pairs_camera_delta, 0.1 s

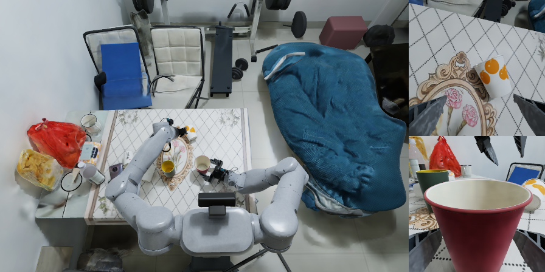R -9 172 1342, -84 -32 43, 50 -77 41, 76. L -146 -11 1354, 19 0 98, 97 -17 -19, 83. Camera 1315, -1 -48 -88

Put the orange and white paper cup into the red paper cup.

R: rotation rx=-0.1 ry=+0.0 rz=+0.0 grip=-7 | L: position x=+14 y=-7 z=+13 rotation rx=-1.5 ry=+0.7 rz=-3.8
